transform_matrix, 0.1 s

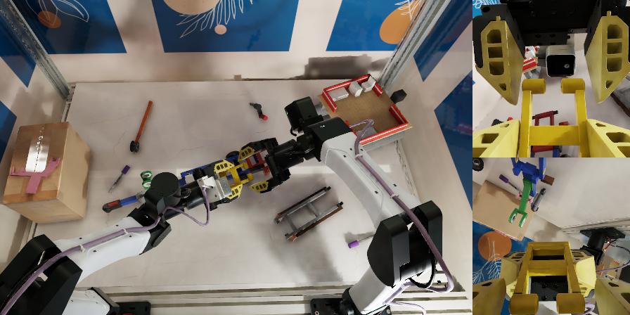R 302 -47 207, -12 83 -55, -84 -37 -38, 64. L 294 -14 197, 45 -88 -12, -83 -37 -41, 44. Camera -37 -10 905, 48 -1 -88, -2 -100 0
right matrix: 0.523 -0.844 -0.118 0.302 -0.418 -0.374 0.828 -0.047 -0.743 -0.384 -0.548 0.207; gripper: 0.064
left matrix: -0.313 -0.834 0.454 0.294 -0.283 -0.374 -0.883 -0.014 0.907 -0.405 -0.118 0.197; gripper: 0.044

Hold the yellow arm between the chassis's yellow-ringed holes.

right matrix: 0.539 -0.836 -0.105 0.301 -0.415 -0.372 0.830 -0.047 -0.733 -0.404 -0.547 0.212; gripper: 0.065
left matrix: -0.308 -0.833 0.459 0.294 -0.287 -0.378 -0.880 -0.014 0.907 -0.403 -0.123 0.196; gripper: 0.000
